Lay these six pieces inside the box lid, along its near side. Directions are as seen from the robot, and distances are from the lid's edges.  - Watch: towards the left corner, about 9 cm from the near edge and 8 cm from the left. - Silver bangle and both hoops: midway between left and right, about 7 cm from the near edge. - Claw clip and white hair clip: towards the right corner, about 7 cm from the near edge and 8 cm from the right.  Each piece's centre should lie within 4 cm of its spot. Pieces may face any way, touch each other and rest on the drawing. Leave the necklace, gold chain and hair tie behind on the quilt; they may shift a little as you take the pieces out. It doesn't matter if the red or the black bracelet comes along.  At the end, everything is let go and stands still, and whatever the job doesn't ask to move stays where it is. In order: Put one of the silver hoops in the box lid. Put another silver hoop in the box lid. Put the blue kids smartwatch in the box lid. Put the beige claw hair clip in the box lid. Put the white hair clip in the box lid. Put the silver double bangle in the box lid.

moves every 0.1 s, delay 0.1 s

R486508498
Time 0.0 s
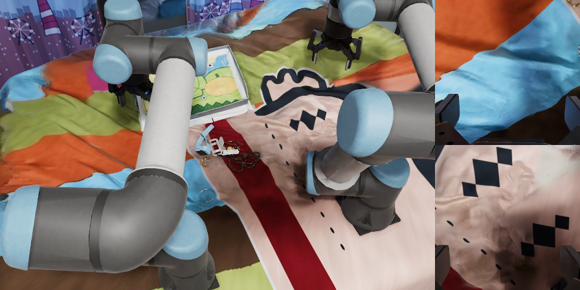C550 R582704501502600498593498464085 L448702451499600501595502468085

R472517497500499500500
R452529494500497500500
R443535493500496501500
R434540491500496501500
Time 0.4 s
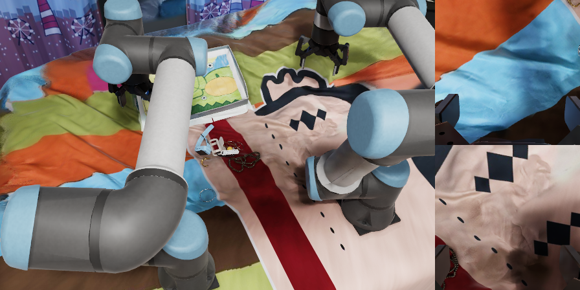C550 R571710500502600498594498465085 L448702451499600501595502468085

R433542490500497501500
R433543490500497500500
R433543490500497500500
R433542490500496500500
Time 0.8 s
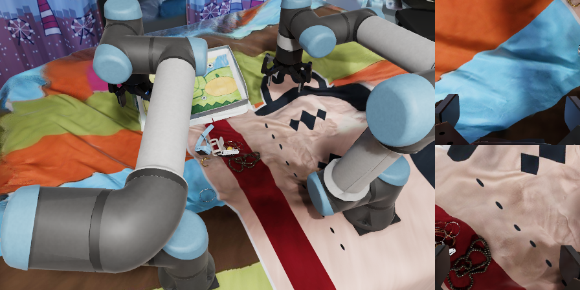C550 R546725498501600499595499469085 L448702451499600501595502468085

R433542489500496500500
R436541489500496500500
R437540490500497500500
R448533492500497500500
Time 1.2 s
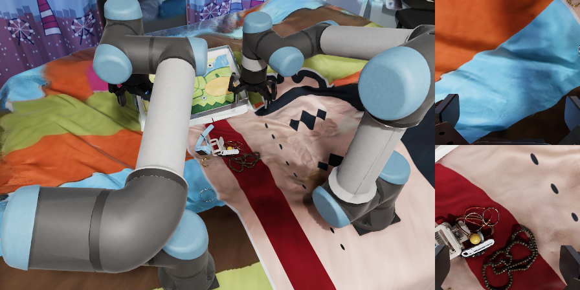C550 R523739494500600500597500474085 L448702451499600501595502468085

R457527494
R477515496
R490507497
R500501498
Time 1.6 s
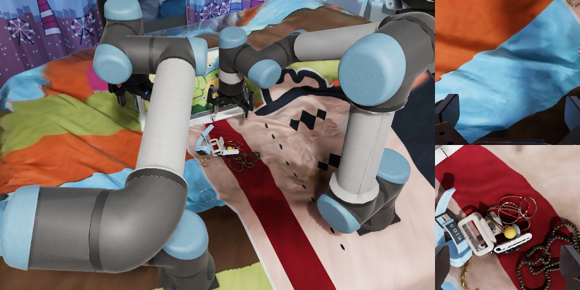C550 R509747492500600500597500476085 L448702451499600501595502468085

hold
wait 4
R503511495510507501460
R506521491520515502460
R509530487530522501460
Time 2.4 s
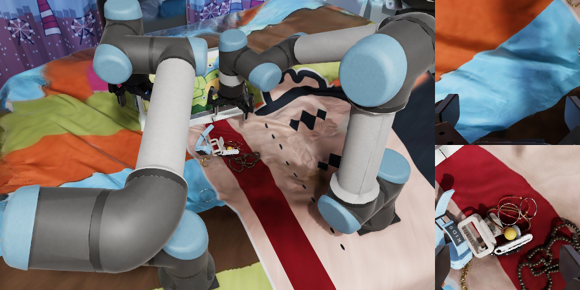C550 R510750491500600507596502472077 L448702451499600501595502468085

R510531487532524499460
R509529487530521496460
R508526488527518495467
R505515493516510496477
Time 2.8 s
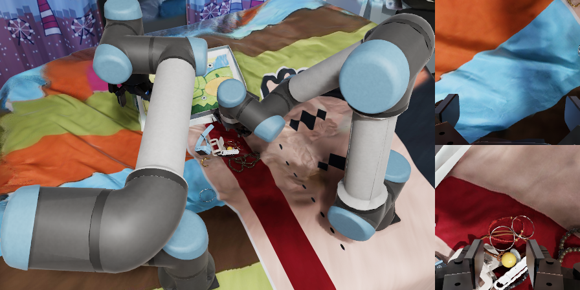C550 R513760487508590543585516450027 L448702451499600501595502468085

R503508497507505499492
hold
hold
hold
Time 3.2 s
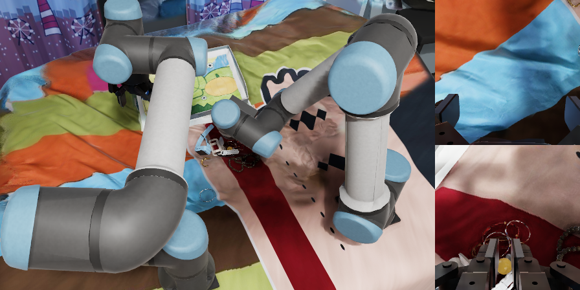C550 R514763485513585551582520446012 L448702451499600501595502468085

hold
R503511507
R504522514
R506531519500499499500
R506531519
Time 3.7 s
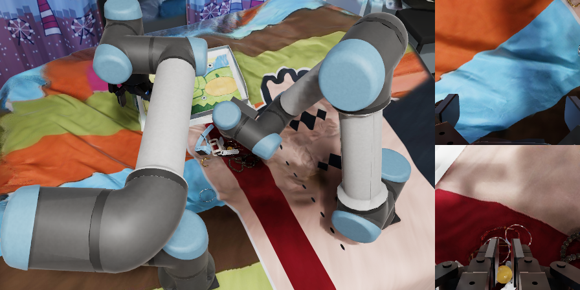C550 R515768488513585551582520446012 L448702451499600501595502468085

R506527516
R504524514
R503518510
R502515508
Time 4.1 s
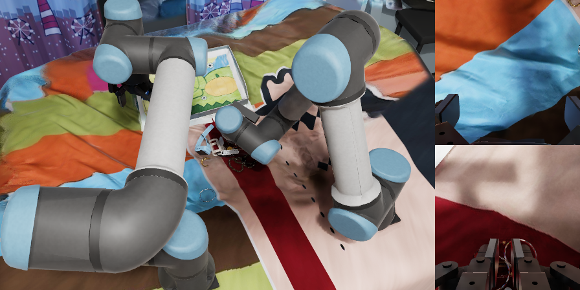C550 R516777494513585551583520447012 L448702451499600501595502468085

R501507505
R501504503
hold
hold
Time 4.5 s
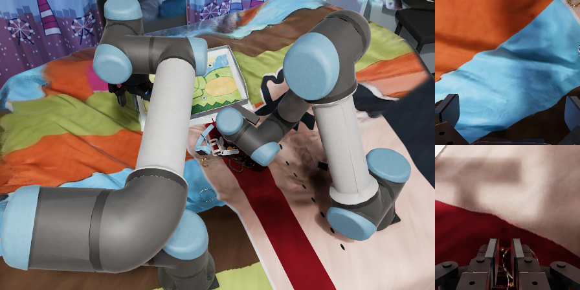C550 R517780495513585551583519447012 L448702451499600501595502468085

R499500500499500500488
R499500500499500500488
R499499500500500500489
hold
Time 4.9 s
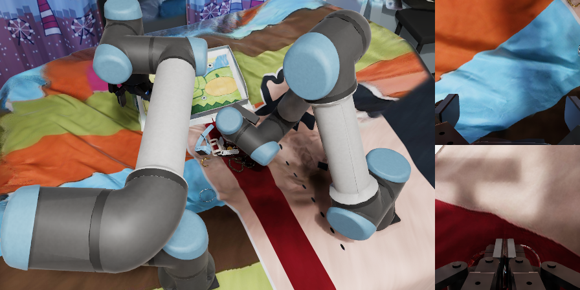C550 R517780495513585550583519447002 L448702451499600501595502468085

R500493500
R500488500
R499481501
R497478503
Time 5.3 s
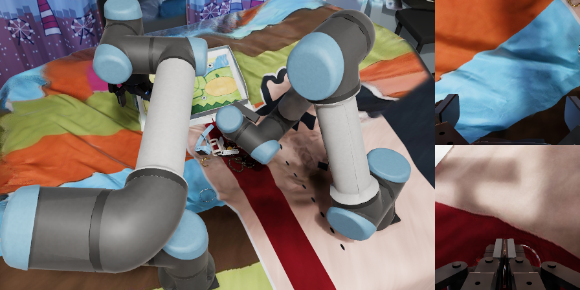C550 R517777496513585551583519447002 L448702451499600501595502468085

R495475506
R494475509
R495483507
R497492503
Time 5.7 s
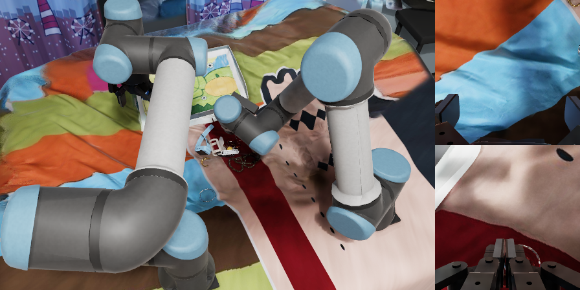C550 R515769498513585551583519447002 L448702451499600501595502468085

hold
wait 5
R492489506
R485478512
R470467525500501500499
